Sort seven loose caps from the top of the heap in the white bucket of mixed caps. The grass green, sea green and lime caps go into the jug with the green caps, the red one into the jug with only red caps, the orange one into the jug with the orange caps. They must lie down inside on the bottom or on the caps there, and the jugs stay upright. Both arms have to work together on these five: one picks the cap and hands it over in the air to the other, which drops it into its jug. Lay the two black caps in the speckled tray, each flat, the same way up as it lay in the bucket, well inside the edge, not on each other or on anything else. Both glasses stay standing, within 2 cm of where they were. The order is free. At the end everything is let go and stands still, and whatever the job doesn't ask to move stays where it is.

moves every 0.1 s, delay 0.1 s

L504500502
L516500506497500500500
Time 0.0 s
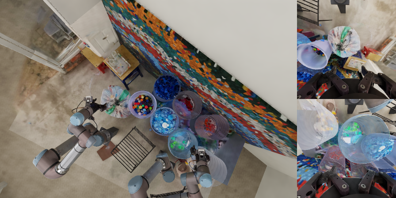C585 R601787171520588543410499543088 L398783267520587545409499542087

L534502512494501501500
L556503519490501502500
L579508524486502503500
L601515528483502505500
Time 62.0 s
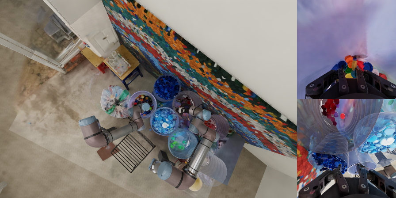C585 R556805263440574531456502410056 L463873256465594500503501600035

R473499500503493503500
R473498500503493503500 L500500500500500500472
R473498500503493503500 L500500500500500500472
R477499500502494503500 L500500500500500500472
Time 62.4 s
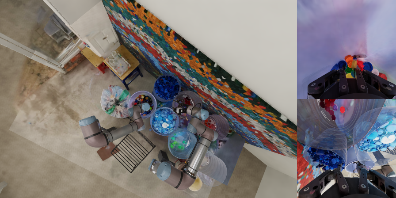C585 R550805263437572529461503408056 L463873256465594500503501600028

R478499500502495503500 L500496500
R478500500502495503500 L500492500
R477500500502495503500 L500487500
R476500500503494503500 L502482500
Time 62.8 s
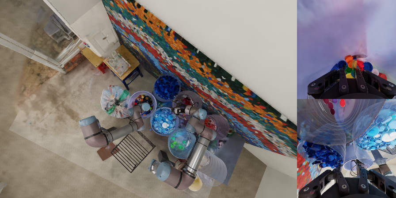C585 R544804263434570528465504406056 L463872256465594500503501600028

R476500500503494503500 L504478500501497498490
R475500500503494503500 L506477500502494497490
R475500500502494503500 L507476500503491495490
R475500500502494503500 L508475501504490495490
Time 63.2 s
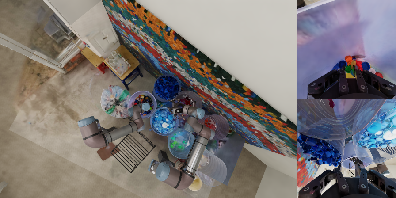C585 R539804263431567527469506405056 L464868256466594500501500600028

R476501500502494503500 L507476501504489494490
R476500500502494503500 L507476502504488494490
R476500500503494503500 L508476502504487493490
R476500500503494503500 L508476502504487493490
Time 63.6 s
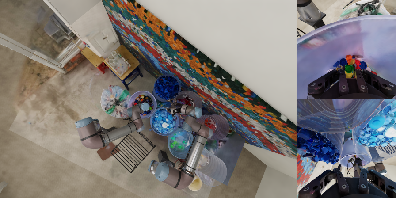C585 R533804262428565524474507404056 L466862256470595500492497600028

R476500500503494503500 L508477502503487492490
R476500500502494503500 L509476502503486490490
R476500500502494503500 L509476502502485488490
R476500500502494503500 L509476502502485487490
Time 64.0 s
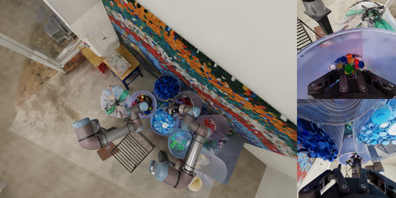C585 R528803262425563522478508403056 L468857256476597500481495598028

R476499500502494503500 L509477501501484485490
R476499500503494503500 L508478501500484484490
R476499500503494503500 L508477501499483483490
R476499500503494503500 L508477502498483482490
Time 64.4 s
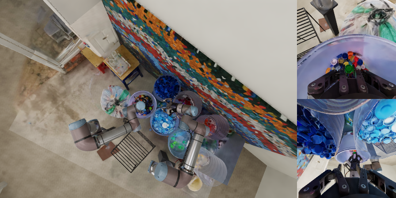C585 R522803262423561520482510402056 L470852257488599499468497595028

R476499501503494503500 L508477502497483481490
R476499501502494503500 L509477502497483481490
R476499501502494503500 L509477502496483481490
R476499500502494503500 L509477502495483481490
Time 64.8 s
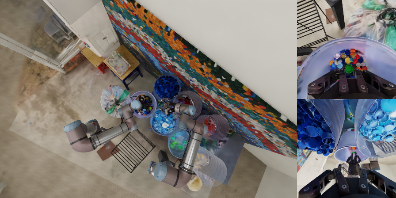C585 R518803262421558518486511402056 L472847257502600497457504590028

R476499500503494503500 L508476502494482482490
R476499500503494503500 L508476501494482482490
R476499500503494503500 L508476501493483482490
R476499501503494503500 L508476501493483482490
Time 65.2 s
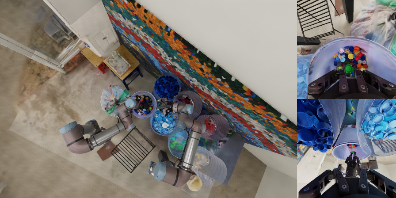C585 R511802262418556515491513401056 L475841257520598494444516581028

R479500501502495502500 L508476502492483484490
R483500501502495502500 L508476502491483485490
R486500501501496502500 L508476502490484487490
R488500501501497501500 L508476502490484487490
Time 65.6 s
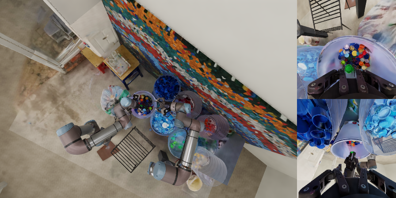C585 R507802262417554512495515401056 L477835258534594491436530571028

R489500501501497501500 L508477502490485488490
R490500500 L508476502489485488490
R490500500501498501500 L508476502489485488490
R490500500 L508476501489486489490
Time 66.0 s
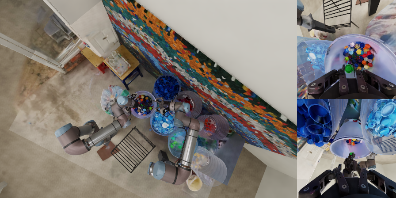C585 R504802262416553511497516401056 L479830258543589489432540561028

R490500501501498501500 L508476501489486489490
R490500501501497501500 L508476501488487489490
R490500501501497501500 L507477502488487489490
R490500501501497501500 L507476502488488489490
